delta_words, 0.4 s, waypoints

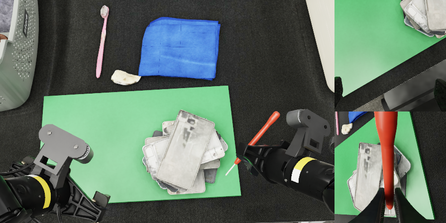R 124 741 229, -52 71 48, 76 64 -12, 11. L -173 683 158, 21 92 32, 88 -4 -47, 102. Camera 854, -3 92 39, 100 3 0

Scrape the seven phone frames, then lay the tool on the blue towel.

R left 38 up 22 away 52 tipaway 25 ccw 19 tipleft 2 close 11 L right 72 down 35 away 25 tipnear 3 ccw 2 tipleft 4 close 5
